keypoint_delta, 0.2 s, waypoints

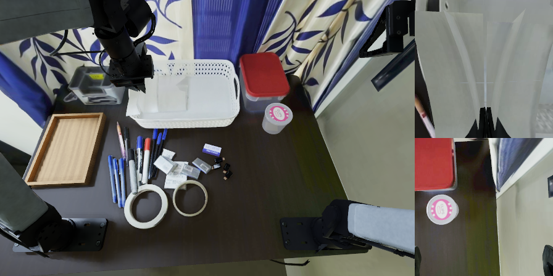R 323 210 289, -1 89 46, 100 0 1, 98. L -182 404 381, 1 99 13, 99 -3 13, 2. Camera 515, 0 88 48, 100 0 0

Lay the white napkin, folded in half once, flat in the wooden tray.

L438489447560481525570490528
